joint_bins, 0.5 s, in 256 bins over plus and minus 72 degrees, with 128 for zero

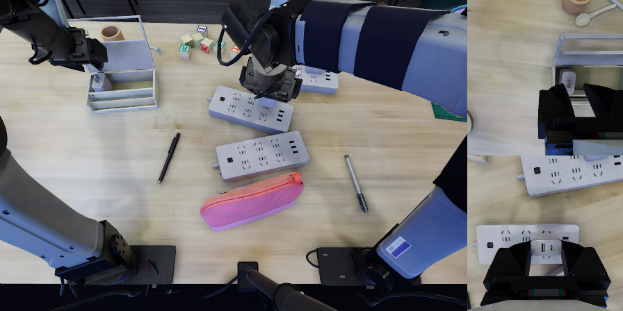R joints 36 110 85 -51 23 51, 377 -53 86, 43 -17 -89, -30 -95 4, 48. L joints 18 107 84 -43 4 11, 435 379 101, 42 7 -90, 13 -99 -2, 38. Camera 16 41 522, 40 -2 -91, 1 -100 3

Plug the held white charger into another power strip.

128 130 128 128 128 128 81 128 128 128 128 128 128 100
